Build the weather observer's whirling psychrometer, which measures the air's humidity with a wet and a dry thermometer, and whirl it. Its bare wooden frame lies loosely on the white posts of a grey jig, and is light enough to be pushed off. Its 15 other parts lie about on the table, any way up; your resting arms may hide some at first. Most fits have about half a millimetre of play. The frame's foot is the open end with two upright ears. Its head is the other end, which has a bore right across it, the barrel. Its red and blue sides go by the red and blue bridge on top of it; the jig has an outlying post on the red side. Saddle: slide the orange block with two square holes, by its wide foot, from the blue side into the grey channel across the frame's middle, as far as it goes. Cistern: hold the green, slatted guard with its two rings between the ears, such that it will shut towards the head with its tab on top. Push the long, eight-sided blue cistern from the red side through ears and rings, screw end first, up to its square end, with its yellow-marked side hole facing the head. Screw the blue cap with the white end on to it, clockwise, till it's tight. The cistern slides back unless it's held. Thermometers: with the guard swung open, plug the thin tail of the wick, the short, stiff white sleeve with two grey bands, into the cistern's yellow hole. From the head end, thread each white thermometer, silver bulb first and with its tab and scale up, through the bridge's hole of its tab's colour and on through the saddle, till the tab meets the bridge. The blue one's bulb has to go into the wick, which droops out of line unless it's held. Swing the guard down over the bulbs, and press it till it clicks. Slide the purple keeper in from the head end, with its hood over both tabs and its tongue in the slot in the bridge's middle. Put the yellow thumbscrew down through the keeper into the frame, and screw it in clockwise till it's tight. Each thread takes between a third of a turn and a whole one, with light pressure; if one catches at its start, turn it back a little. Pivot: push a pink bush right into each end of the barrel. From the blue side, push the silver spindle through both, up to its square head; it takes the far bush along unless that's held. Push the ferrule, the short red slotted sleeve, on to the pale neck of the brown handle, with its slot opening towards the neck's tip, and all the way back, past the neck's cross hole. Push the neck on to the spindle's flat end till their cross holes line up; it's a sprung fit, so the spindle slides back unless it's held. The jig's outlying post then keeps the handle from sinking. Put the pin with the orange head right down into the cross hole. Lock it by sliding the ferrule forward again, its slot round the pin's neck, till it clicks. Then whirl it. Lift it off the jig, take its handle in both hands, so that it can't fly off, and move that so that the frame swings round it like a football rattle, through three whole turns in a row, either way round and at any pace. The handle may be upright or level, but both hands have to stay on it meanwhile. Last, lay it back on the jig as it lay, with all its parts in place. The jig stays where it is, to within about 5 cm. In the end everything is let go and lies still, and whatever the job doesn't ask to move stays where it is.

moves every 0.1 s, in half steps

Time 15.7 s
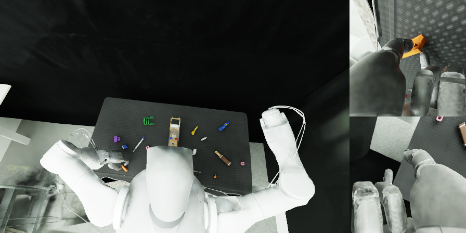C565 R644738337537584460451481415034e615670255 L417806292507595469566519573021e388681282

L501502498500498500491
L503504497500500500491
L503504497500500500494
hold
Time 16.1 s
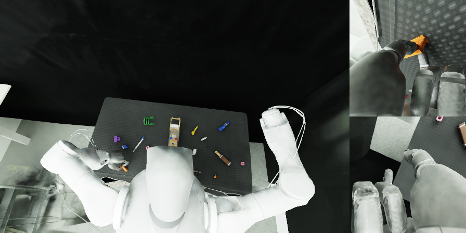C565 R644738337537584460451481415034e615670255 L418807291507595469565519573009e388682282

L500500500500500500491
L500500500500500500493e493502491
Le493502491
hold
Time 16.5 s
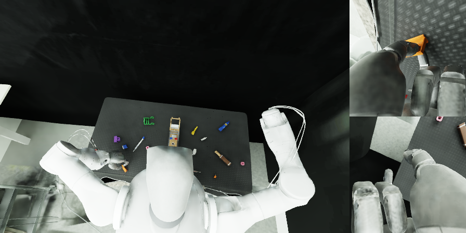C565 R644738337537584460451481415034e615670255 L418807292507595469566519573005e387682281

hold
hold
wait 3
R481506503501502503485 L500480500
R463514506502504505485 L500458500
